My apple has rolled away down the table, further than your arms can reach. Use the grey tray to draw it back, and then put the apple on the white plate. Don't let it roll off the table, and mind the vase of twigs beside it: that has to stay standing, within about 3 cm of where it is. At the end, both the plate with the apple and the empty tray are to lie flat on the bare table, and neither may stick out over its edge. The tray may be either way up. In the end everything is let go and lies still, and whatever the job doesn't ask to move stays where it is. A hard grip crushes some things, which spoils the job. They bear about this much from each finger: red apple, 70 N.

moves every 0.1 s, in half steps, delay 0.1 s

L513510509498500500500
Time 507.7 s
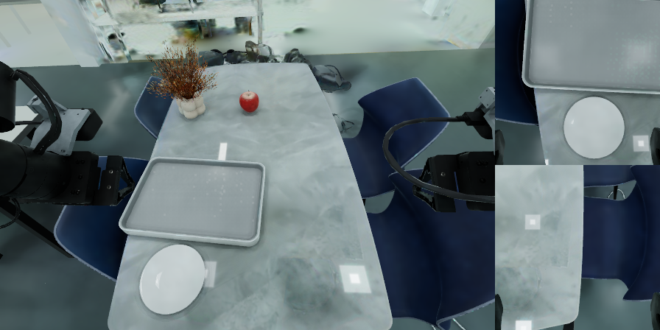C550 R573576298501588548600500497098 L438576305503588548600500494098

L524518517494502499500
L557544538488502499500
L583562555484502500500
L602578563480500500460
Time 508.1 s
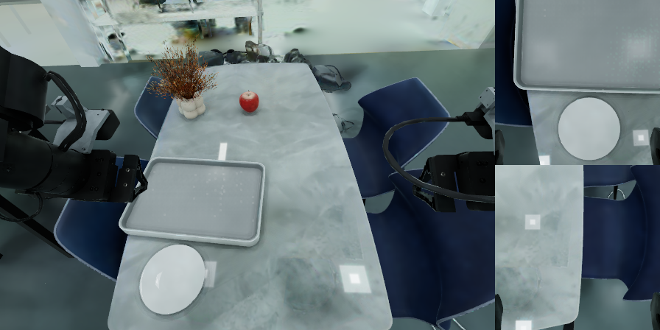C550 R573576298501588548600500497098 L447582310505590543599499490098

L606584562478496503460
L606586560480494502463
L605586558482492504481
L607584556486492504491
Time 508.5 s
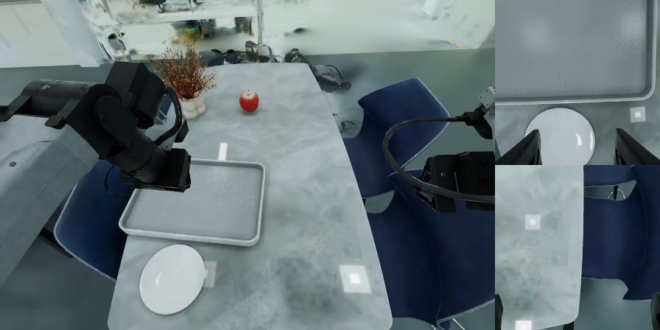C550 R573576298501588548600500497098 L466598320505595529599499486041

L609580558488492503500
L613574559492492501500
L615574559494494501500
L613578556496494500500
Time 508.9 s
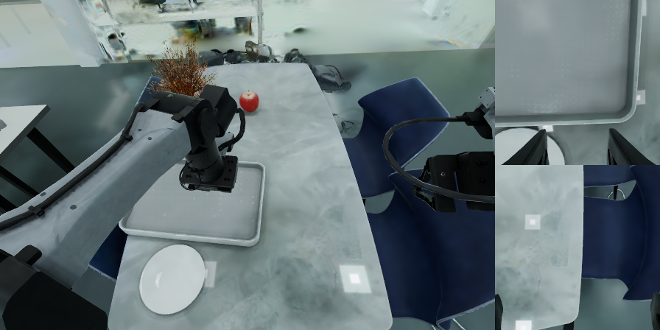C550 R573576298501588548600500497098 L485614328502598519599501486041

L611582552496494500500
L596582545498494500500
L581582541500496498500
L554570532
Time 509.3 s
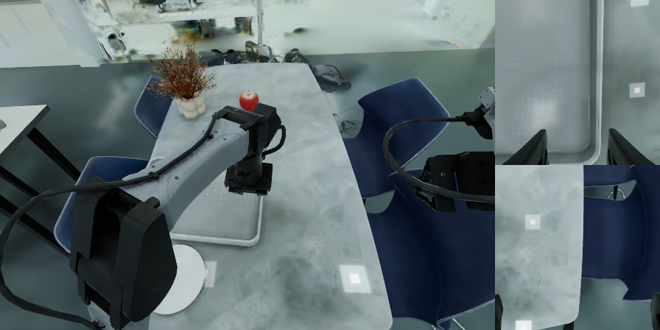C550 R573576298501588548600500497098 L500631334501599514599501487041

L533556526
L518534520
L511528511
L506522503
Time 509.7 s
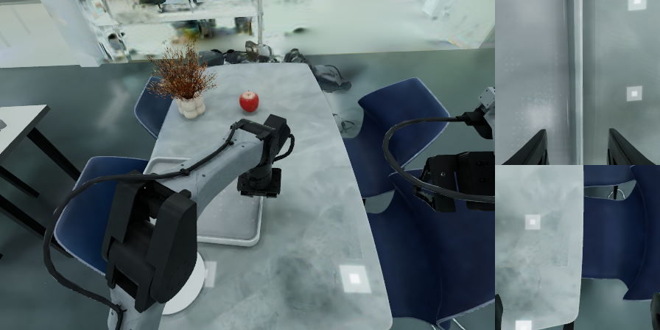C550 R573576298501588548600500497098 L504637338502599517599500488041

L504520500
L504516498
L504516498
L504516498
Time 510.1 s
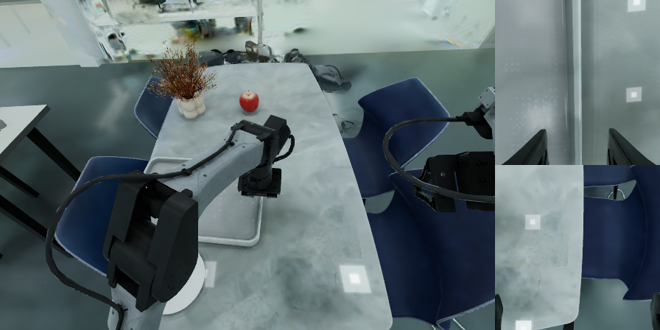C550 R573576298501588548600500497098 L504638338502599517599500488041

L504514498
L504508498
hold
hold
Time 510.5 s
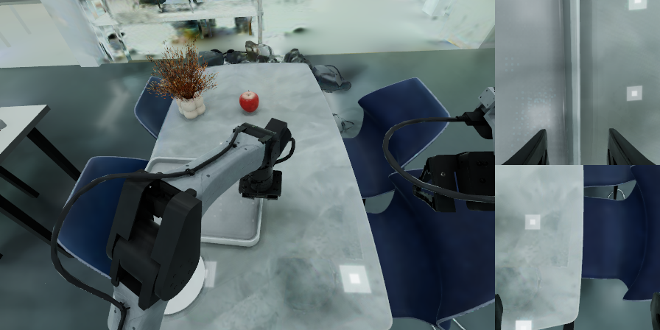C550 R573576298501588548600500497098 L504640337502599516599500488041

hold
hold
L501520506
L501542510
L499554506
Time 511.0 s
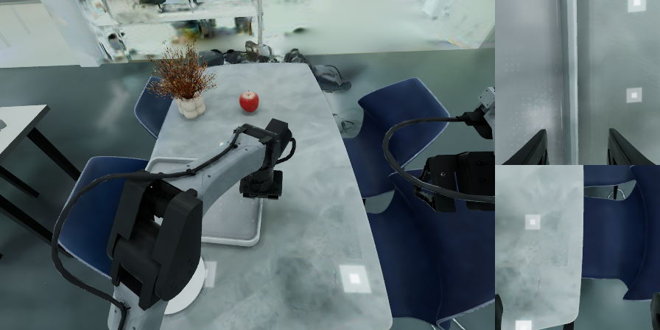C550 R573576298501588548600500497098 L505642339503598518599500488041

L494558503
L494546501
L496538502
L494530501
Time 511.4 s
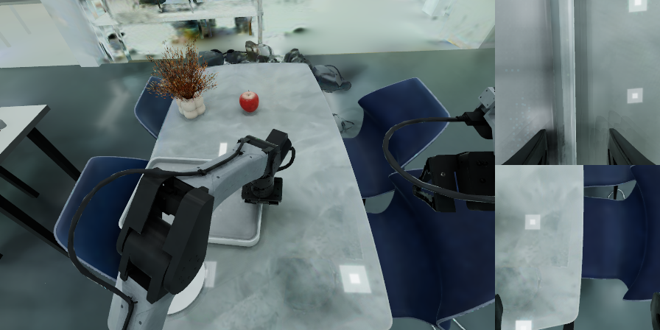C550 R573576298501588548600500497098 L506649340502598518599500488041

L491530493494500503500
L491530489492500503500
L491530489492500503500
L491530489492500503460
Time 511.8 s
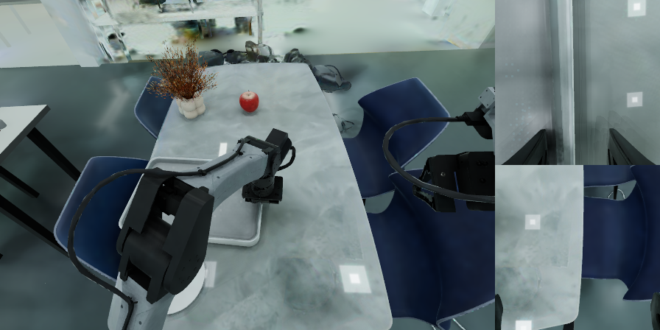C550 R573576298501588548600500497098 L506649340502598519599500488041

L491530489492500503460
L496528486490500499484
L498528484488502497493
L498530484488502497492
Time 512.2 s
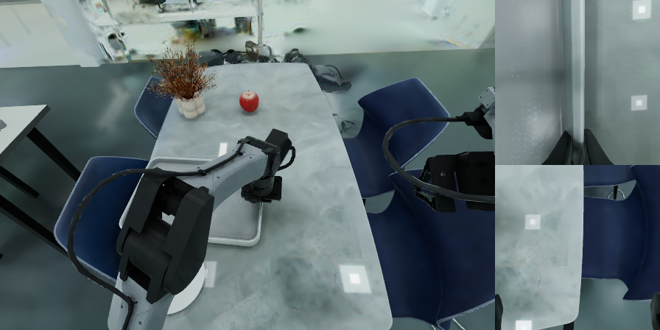C550 R573576298501588548600500497098 L505649341500598521599503489009

L498528484488502497492
L498500484488500499492
L498472486488500501492
L501438490491500507492
L504404502499500510492
L510372517512500515492
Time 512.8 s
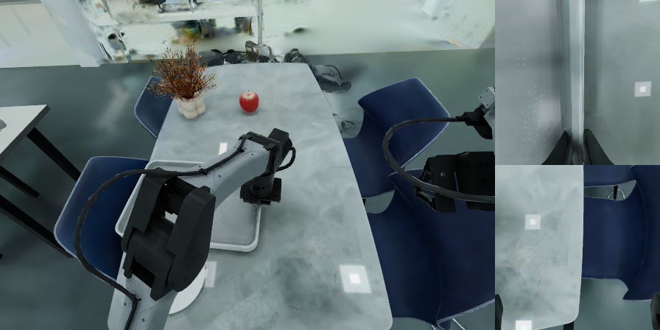C550 R573576298501588548600500497098 L503645336495599510599506488009

L509358525518500520492
L503396528520500516492
L491438529521500512492
L479464525517500512492
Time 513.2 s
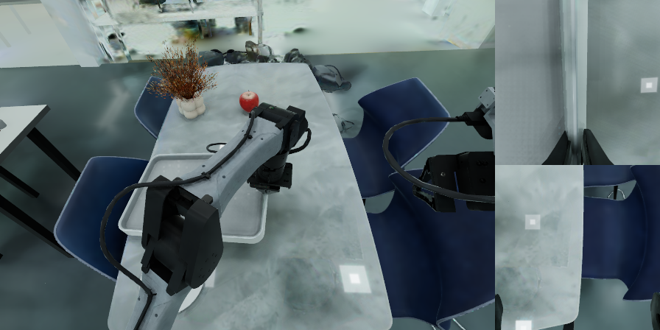C550 R573576298501588548600500497098 L508631337492599512599509487009

L474470521514498513492
L472470521514498515492
L474468523516498512492
L476466523515500510492
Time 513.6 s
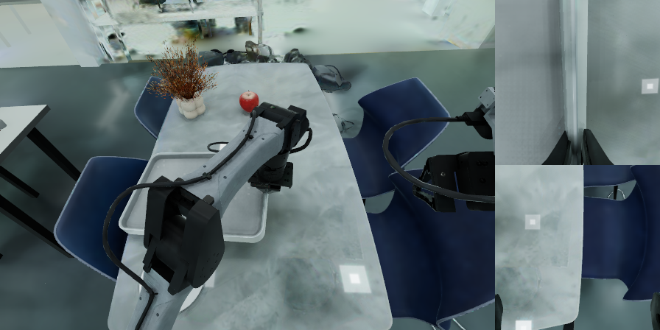C550 R573576298501588548600500497098 L507631337491599512599511487009

L480472516511500509492
L485474512509500507492
L491482507506500503492
L494490505
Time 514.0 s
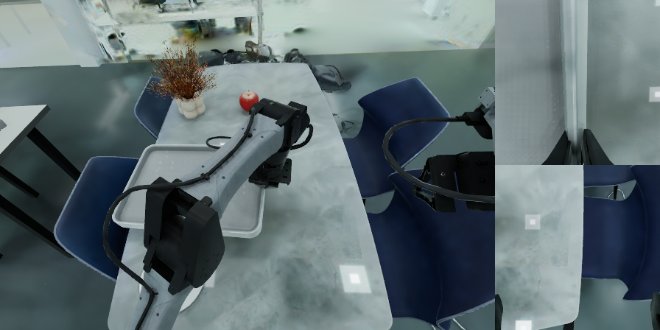C550 R573576298501588548600500497098 L505628339486598517598516488009

L498492500
L500494498
L500494500
L500494498
L500494498
L500494498
L500494498
L500494498
L500496498
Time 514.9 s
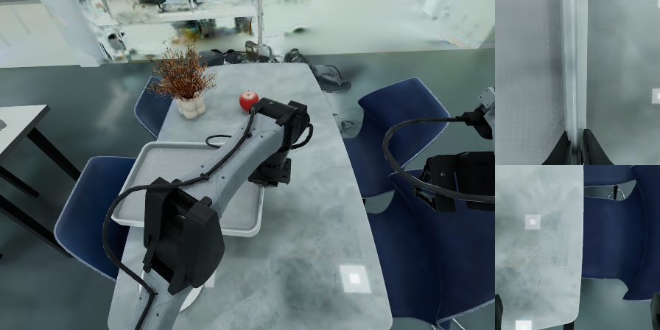C550 R573576298501588548600500497098 L505628339486598517598516488009

hold
hold
L500504498
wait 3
L502492502504500500492
L507484507508500497492
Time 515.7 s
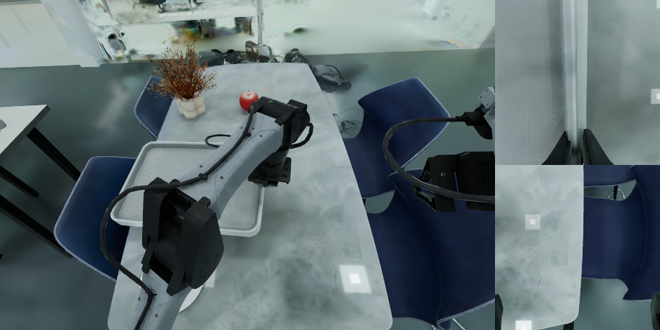C550 R573576298501588548600500497098 L505627339487598517598516488009

L516456516517498490492
L525430527528498483492
L534398534539496475492
L536380536543494473492
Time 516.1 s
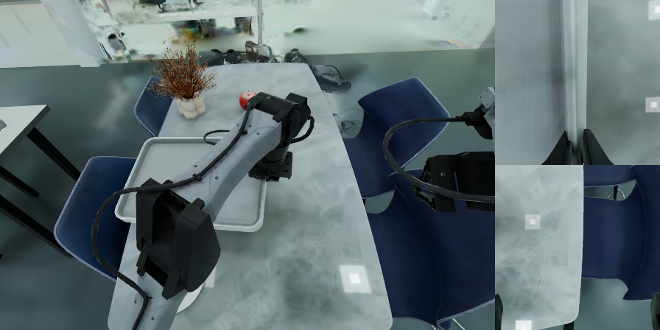C550 R573576298501588548600500497098 L508619343494596528599509490009

L536374532545494471492
L542376531545494471492
L548376529547494470492
L549380525543496471492
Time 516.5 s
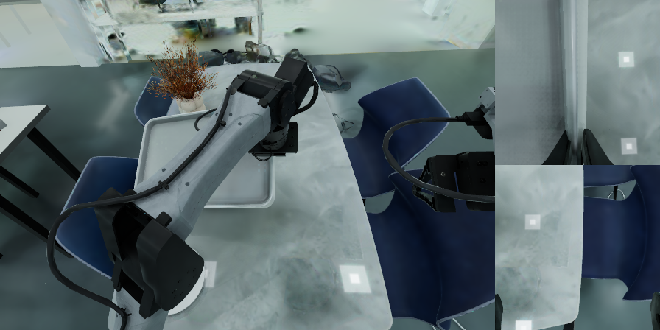C550 R573576298501588548600500497098 L513600349508586551600494494009

L551380526545496469492
L549382527543496467492
L552382528544496465492
L553384526542496465492
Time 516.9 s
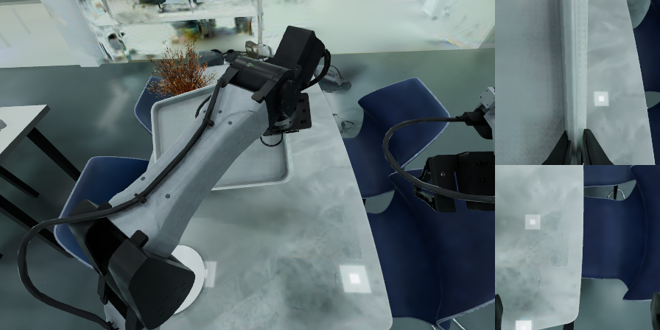C550 R573576298501588548600500497098 L520583355520569570597477496009

L555392526540498463492
L557400526538500463492
L558402528540502459492
L557408526538502459492
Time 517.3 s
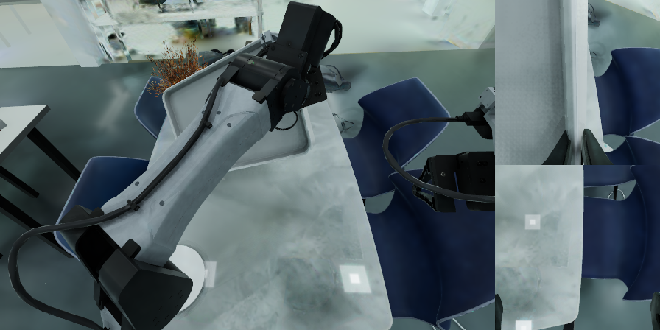C550 R573576298501588548600500497098 L527567362528546585590458493009

L557422526534504460492
L557428526531506458492
L558444532531510458493
L560464535528512461493
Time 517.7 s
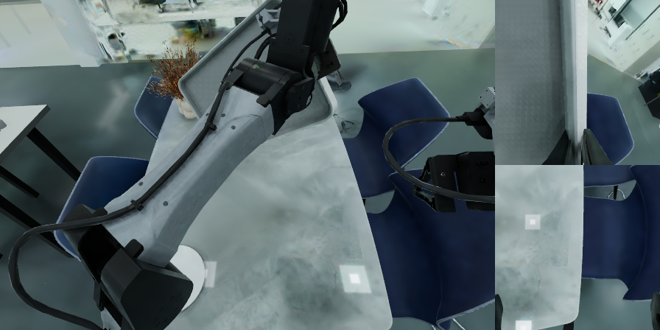C550 R573576298501588548600500497098 L531551368532518593577438486009

L559488542524514463492
L558504546524516463493
L550514549524518463493
L544518549524520463493
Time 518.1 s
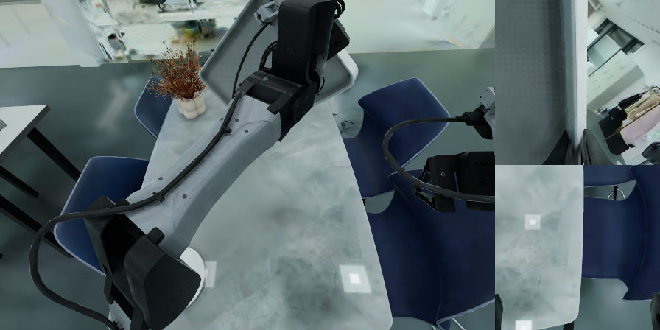C550 R573576298501588548600500497098 L535544373532493594560424474009

L528518551524520463492
L514518551526522463493
L503522548530524462493
L499524544532526464493
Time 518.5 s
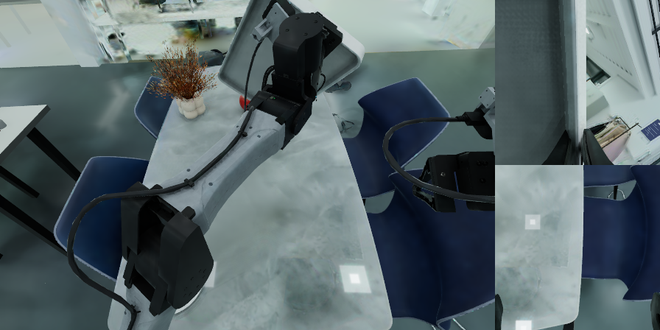C550 R573576298501588548600500497098 L532543381525470592540416462009

L492534539532528466493
L488540536533530468493
L477546531533530468493
L467548528535530470493
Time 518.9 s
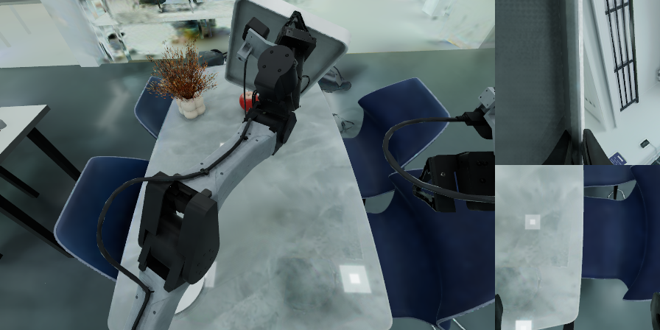C550 R573576298501588548600500497098 L521546388515450585519417448009

L454552521537530470493
L444554519539530469493
L441552509539530471493
L440546501541528473493
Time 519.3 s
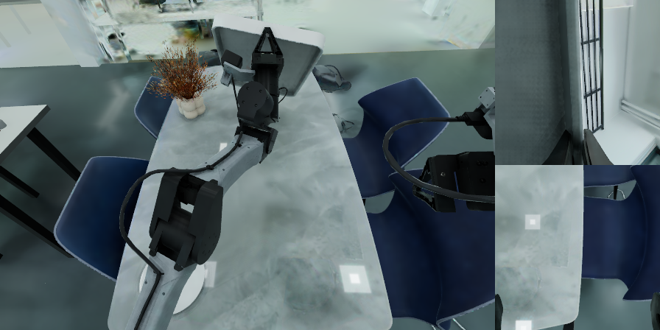C550 R573576298501588548600500497098 L506556393502435576502424435009

L449530490540528477493
L456516481540528479493
L469504477537528486493
L479498474535526490493
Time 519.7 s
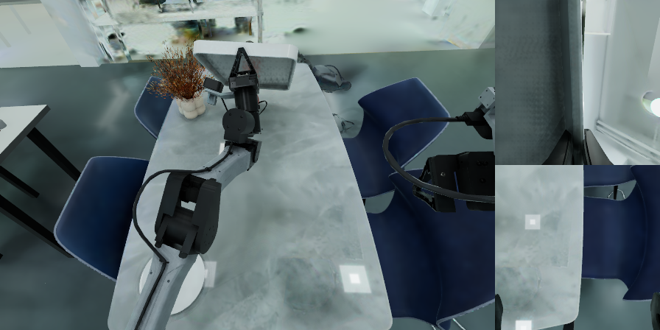C550 R573576298501588548600500497098 L492565395491427568491432427009

L497494474532526496493
L507492475528524501493
L519488476525524505493
L526484477523524507493
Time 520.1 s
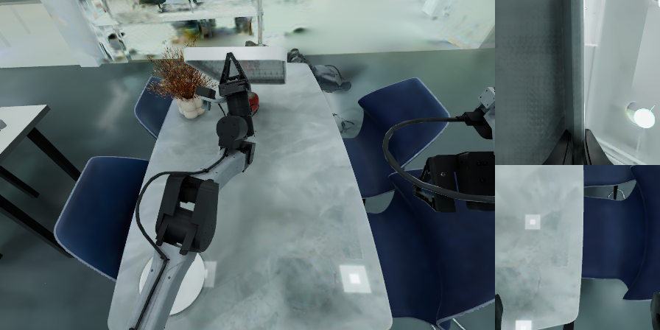C550 R573576298501588548600500497098 L487567395487425565486436424009

L528482477523522509493
L530482476523522509493
L530482476523522509493
L530482476521522510493
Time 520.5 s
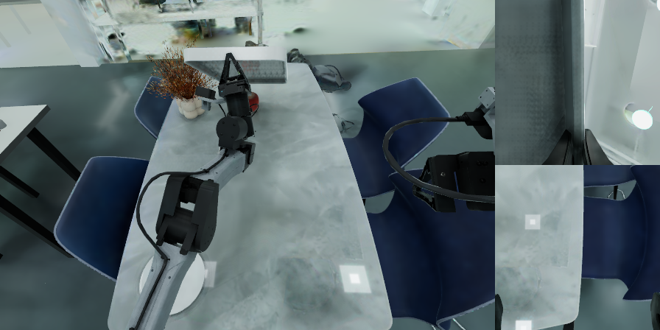C550 R573576298501588548600500497098 L487566394486424563485439423009

L530484480517520512493
L531486486514518515493
L527488489510514515493
L523492493508510513493
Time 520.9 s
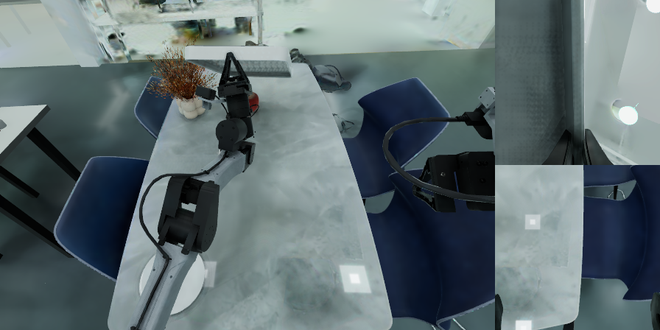C550 R573576298501588548600500497098 L489565392491420559480443420009

L518496496505506509493
L512498499503504506493
L506500499
hold
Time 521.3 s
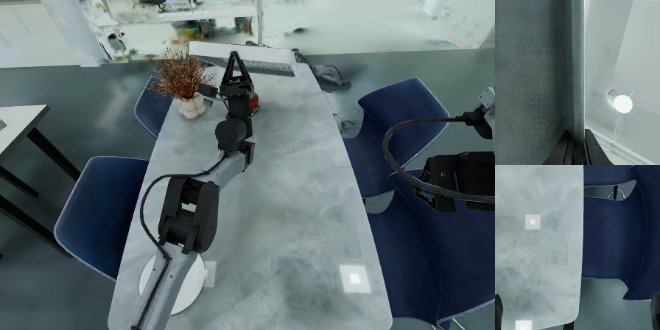C550 R573576298501588548600500497098 L491564392496418557479444420009

hold
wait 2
L489512511494498501493
L482524520490498501493
L485544526488498501493
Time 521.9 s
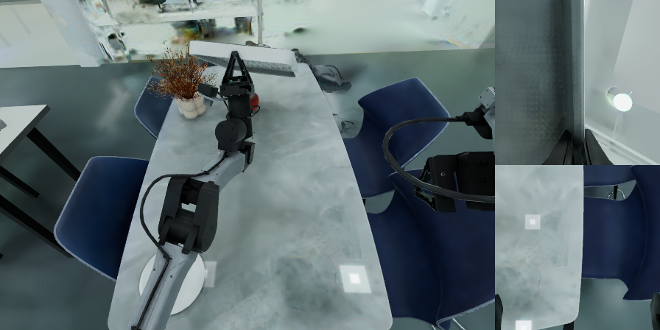C550 R573576298501588548600500497098 L491564392496418557480444419009

L491562531486498504493
L500578532484500504493
L508588531484500504493
L509580527486502502493
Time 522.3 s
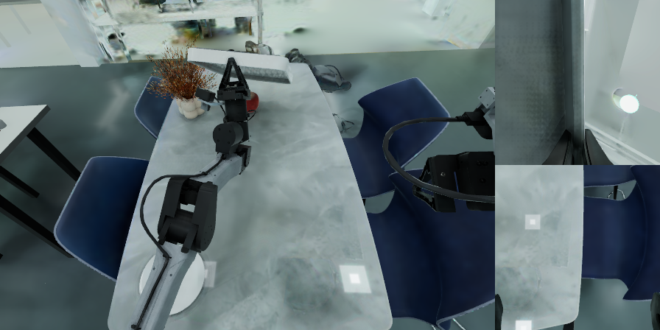C550 R573576298501588548600500497098 L489573396497422562482439423009

L506564519490500501493
L506526517490500501493
L506496519488500501493
L507460529480500502493
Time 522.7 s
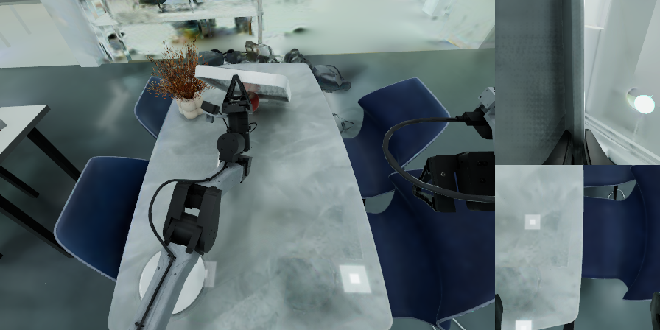C550 R573576298501588548600500497098 L490583399499426567483434427009

L509436539470500505493
L506416538468498506493
L501408528470498503493
L498416520472496503493
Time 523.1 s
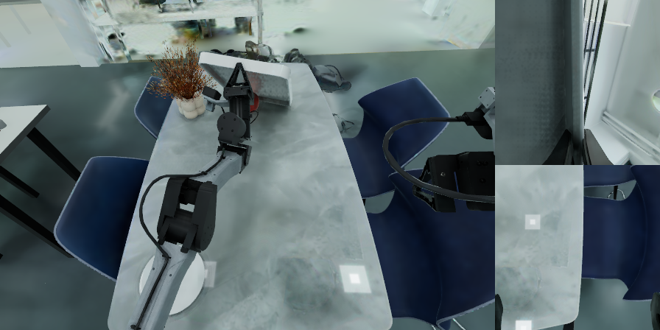C550 R573576298501588548600500497098 L493576407503440580485421441009

L496424515472496503493
L493430507474494503493
L492434501474494505493
L489440495476494505493
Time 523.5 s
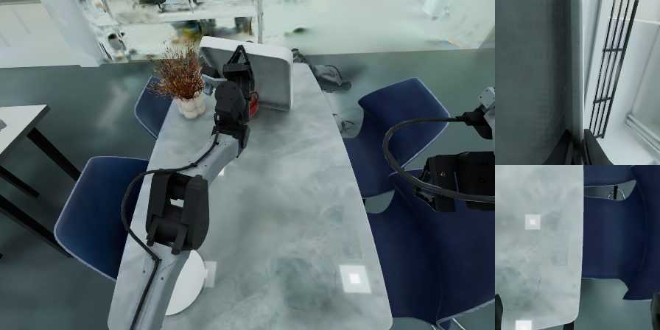C550 R573576298501588548600500497098 L494568411506454589488411455009

L489446491476494505493
L488452483478494504493
L485456476480492504493
L481462456486492504493
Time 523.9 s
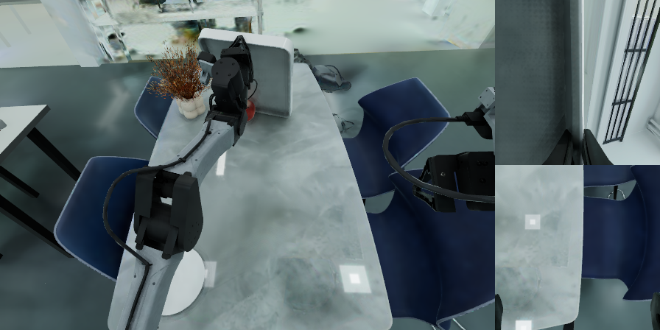C550 R573576298501588548600500497098 L494563410507466594490406467009

L477468438492492503493
L475474422496492502493
L474476414498492500493
L474476410498492500493
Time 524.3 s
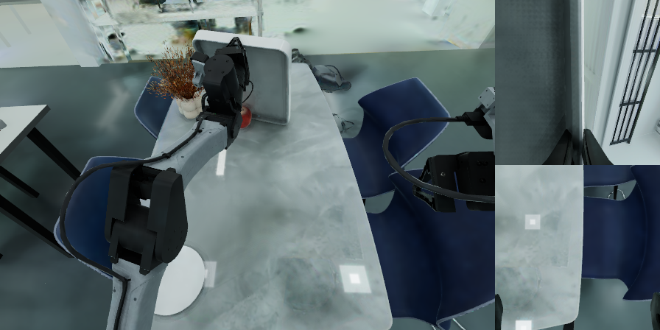C550 R573576298501588548600500497098 L491562401508470595491405470009

L473474408498492500493
L473476406500492500493
L475476404502492500493
L477476404502492500493
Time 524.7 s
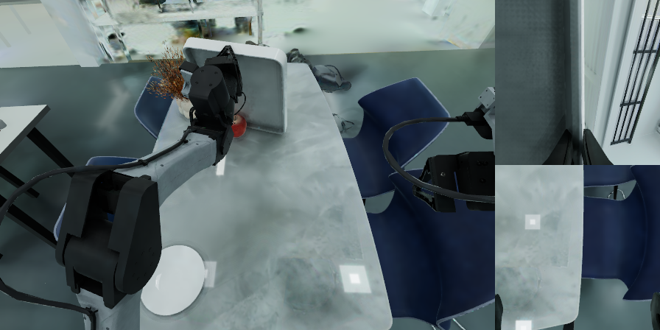C550 R573576298501588548600500497098 L486561389507470595491405471009

L481478404500494502493
L481478404500494502493
L481482404500494502493
L481484404502492502493
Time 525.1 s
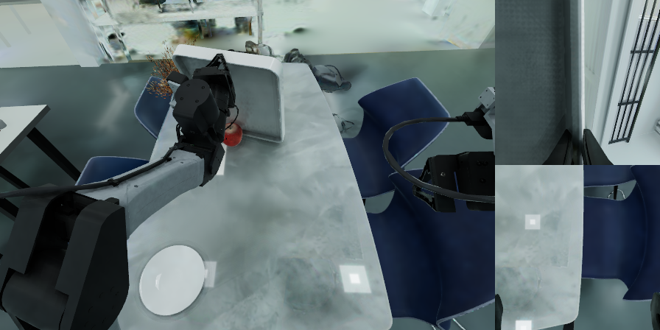C550 R573576298501588548600500497098 L483560375507471595491405472009

L481484404502492502493
L481484404502492500493
L479484402502492500493
L477484402504492500493
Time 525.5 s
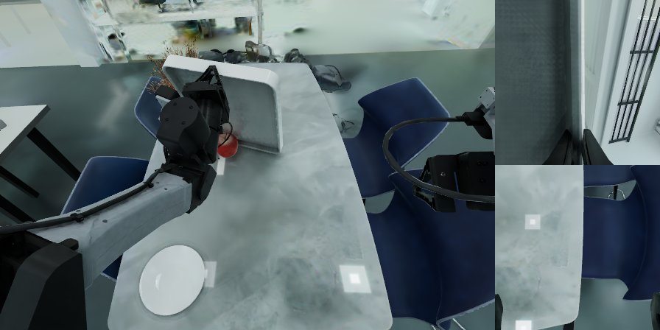C550 R573576298501588548600500497098 L480560362507471596491404472009

L477484404504494502493
L477484406504494502493
L478486410502494502493
L484492433502494502493
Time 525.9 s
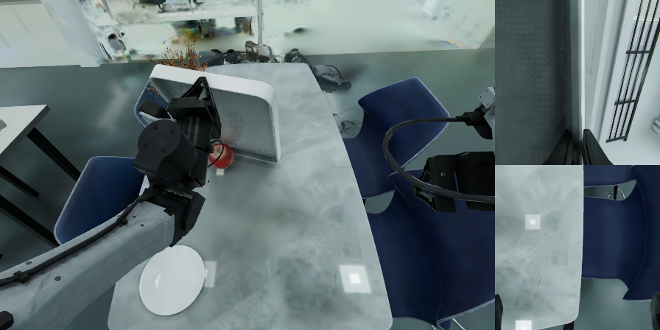C550 R573576298501588548600500497098 L477558349507470595491405470009

L485498441500494502493
L488508449498494502493
L490512449496494502493
L491512461496494502493
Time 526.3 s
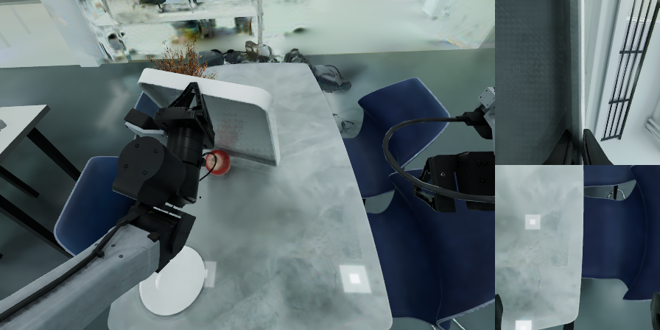C550 R573576298501588548600500497098 L475555341506467594490406468009

L492512467496494504493
L492514469496494504493
L492514469494494505493
L495512470496494502493
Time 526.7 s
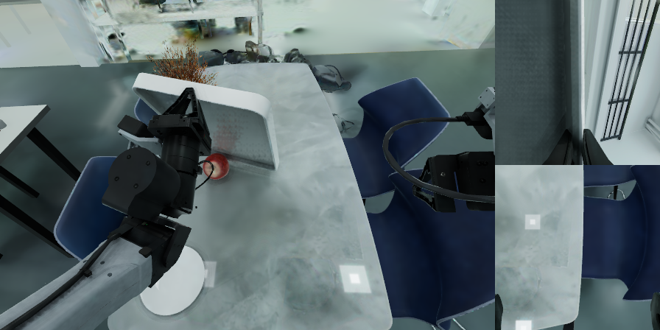C550 R573576298501588548600500497098 L474556338506468595491405469009

L495510470496494502493
L495510470498496502493
L495510474
L496512480496496502493
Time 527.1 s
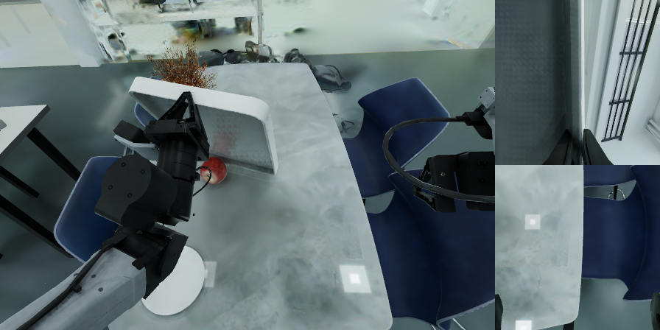C550 R573576298501588548600500497098 L474555335506468595491406468009

L498514486496496502493
L498514486496496502493
L499514488496496502493
L499514488496496502493
